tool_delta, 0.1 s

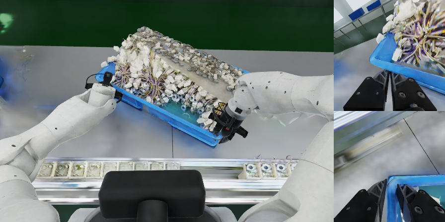R 230 778 385, -18 96 -20, -86 -6 51, 16. L -243 777 626, -16 64 75, 94 33 -9, 0. Camera 850, 3 84 55, 100 -3 0

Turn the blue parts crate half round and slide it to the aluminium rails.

R505485506504503500498 L513509500498503500500
